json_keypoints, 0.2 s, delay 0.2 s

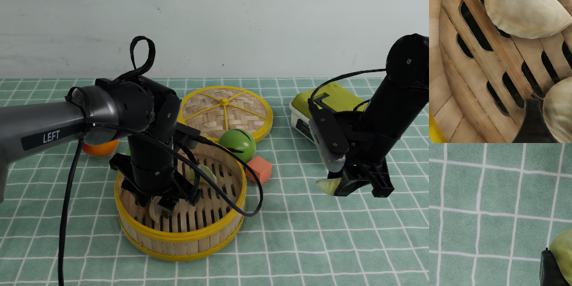R 382 -178 86, 4 20 -98, 99 11 6, 24. L 383 108 41, 12 6 -99, -44 -89 -10, 37. Camera 11 27 510, 74 -2 -67, -2 -100 1
{"right": {"points": [377.6, -202.7, 203.8, 360.0, -180.8, 85.1, 403.6, -176.0, 87.6]}, "left": {"points": [368.9, 101.4, 160.5, 370.1, 82.6, 38.5, 395.4, 133.5, 44.3]}}

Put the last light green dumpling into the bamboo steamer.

{"right": {"points": [376.1, -195.3, 209.5, 366.1, -171.7, 91.3, 397.2, -168.8, 93.3]}, "left": {"points": [368.8, 101.7, 177.9, 369.8, 81.7, 56.0, 396.0, 134.3, 61.9]}}
